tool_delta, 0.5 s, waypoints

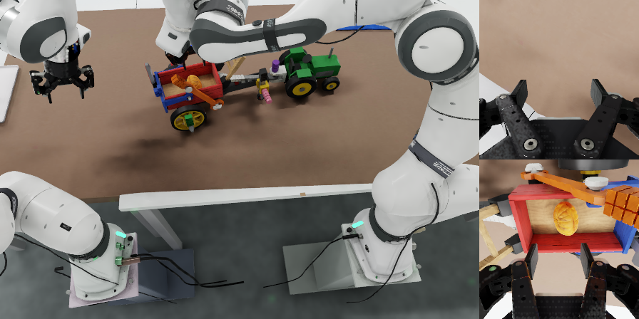R -128 714 659, -4 98 21, -97 2 -26, 54. L -473 730 549, -32 94 -11, 83 34 44, 77. Camera 914, 0 90 44, 100 0 0

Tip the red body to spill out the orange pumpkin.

R463393407517505531501 L501543398494499460447
